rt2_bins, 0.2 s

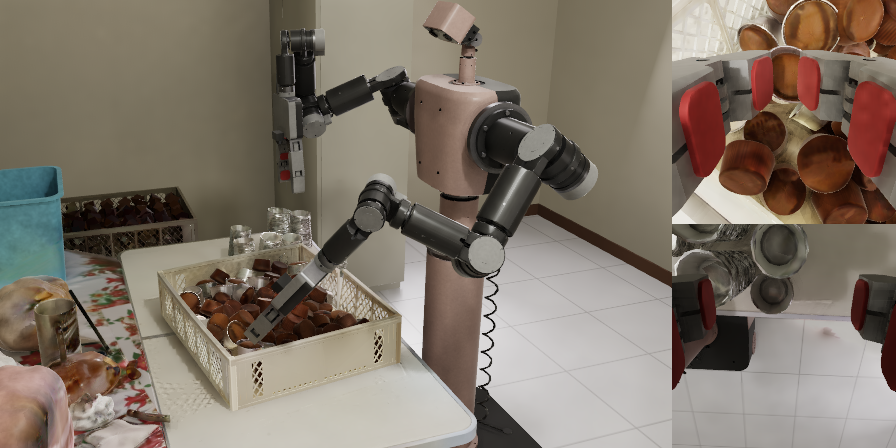R 332 -416 217, -2 1 -100, 1 -100 -1, 106. L 610 233 101, 42 -51 -75, -73 -69 6, 25. Camera 955 1675 886, -32 -88 -34, -94 34 0

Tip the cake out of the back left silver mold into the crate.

0 128 128 128 128 128 128 0 129 127 128 128 128 128 207
